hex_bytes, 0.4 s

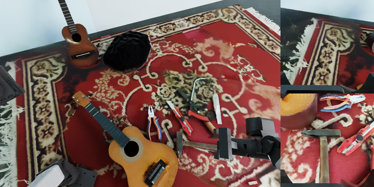R 304 604 62, -59 79 19, 17 -11 98, 53. L -454 430 217, -43 65 62, 82 0 57, 51. Camera 654, 0 89 45, 100 0 0

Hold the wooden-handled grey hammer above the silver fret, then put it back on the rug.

85C82B6E26D47E679B4B48008008008008008004B9
